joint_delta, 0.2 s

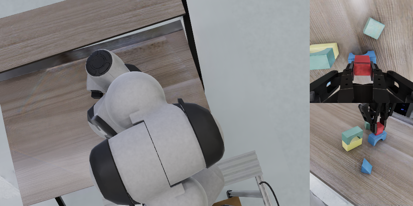R joints 30 4 -25 -160 -24 157 -87, 348 16 59, -7 -19 -98, 94 -34 0, 27. Camera 46 40 1364, 19 -6 -98, -29 -96 0

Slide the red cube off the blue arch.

R491439491488492447522473
